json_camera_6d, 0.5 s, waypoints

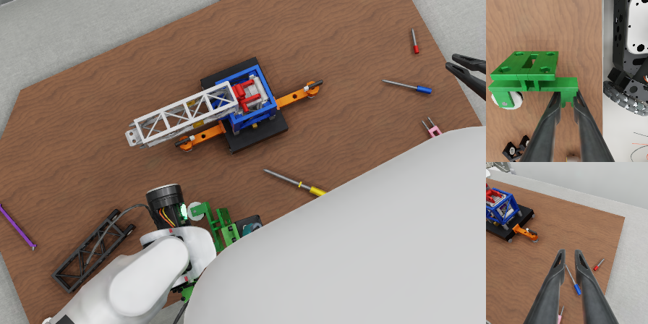R 251 -114 672, -71 -52 47, 64 -76 14, 10. L -39 110 741, 27 6 96, 33 93 -15, 12. Camera 817, 0 -17 -99
{"right": {"position": [0.251, -0.114, 0.672], "rotation": [-0.283, -0.400, -0.872, 0.641, -0.755, 0.138], "gripper": 0.010}, "left": {"position": [-0.039, 0.110, 0.741], "rotation": [0.907, -0.353, -0.230, 0.326, 0.934, -0.149], "gripper": 0.012}}

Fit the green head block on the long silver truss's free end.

{"right": {"position": [0.251, -0.114, 0.672], "rotation": [-0.284, -0.401, -0.871, 0.640, -0.755, 0.140], "gripper": 0.010}, "left": {"position": [-0.080, 0.084, 0.710], "rotation": [0.935, -0.325, -0.144, 0.353, 0.900, 0.255], "gripper": 0.000}}
